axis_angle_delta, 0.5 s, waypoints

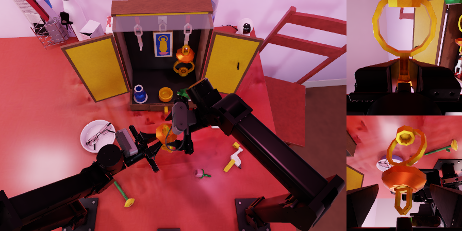R 236 -4 231, -2 67 -74, -100 -3 0, 81. L 232 11 198, 53 -85 -4, 85 53 -1, 14. Camera -5 -4 861, 43 -2 -90, 0 -100 2

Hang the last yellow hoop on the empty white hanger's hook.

right position: 1.6 -6.9 3.2; rotation: -0.19 -0.31 -0.93 10.6; gripper: 8.1
left position: 8.3 1.3 1.7; rotation: 0.01 -0.02 1.00 17.8; gripper: 0.0
